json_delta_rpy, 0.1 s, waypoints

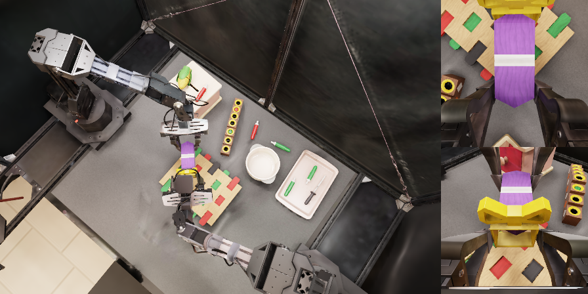R 31 41 104, 63 56 -53, 67 -75 1, 48. L 104 102 103, -24 -23 -94, -66 75 -2, 42. Camera -63 -174 1107, 22 18 -96, 61 -79 -1

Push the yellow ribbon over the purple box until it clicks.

{"right": {"position": {"x": 12.9, "y": 10.4, "z": -0.5}, "rotation": {"roll": 1.0, "pitch": -0.6, "yaw": -0.7}, "grip": 0.10}, "left": {"position": {"x": -2.3, "y": -2.1, "z": 1.2}, "rotation": {"roll": 0.0, "pitch": 0.1, "yaw": -0.1}, "grip": 0.00}}
